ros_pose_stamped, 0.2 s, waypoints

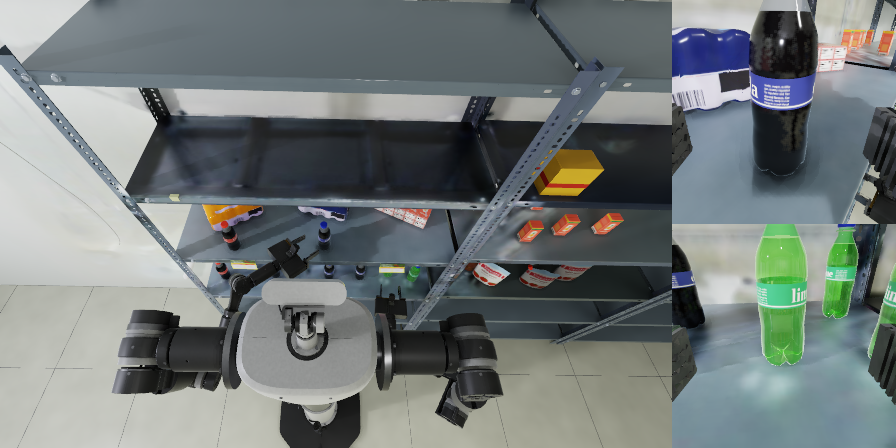R 427 -336 79, 99 -8 -7, -8 -100 0, 80. L 432 38 462, 63 -77 -7, -77 -64 0, 79. Camera -181 -48 1503, 57 -1 -82, 1 -100 2
right_pose: {position: {x: 0.4265, y: -0.3357, z: 0.0793}, orientation: {x: 0.730, y: -0.030, z: 0.682, w: 0.028}}
right_gripper: {position: 0.0800}
left_pose: {position: {x: 0.4317, y: 0.0377, z: 0.4622}, orientation: {x: 0.662, y: -0.311, z: 0.616, w: 0.292}}
left_gripper: {position: 0.0794}

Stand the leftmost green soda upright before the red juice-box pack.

right_pose: {position: {x: 0.4276, y: -0.3324, z: 0.0783}, orientation: {x: 0.730, y: -0.033, z: 0.682, w: 0.028}}
left_pose: {position: {x: 0.4318, y: 0.0376, z: 0.4620}, orientation: {x: 0.662, y: -0.311, z: 0.616, w: 0.292}}
left_gripper: {position: 0.0796}
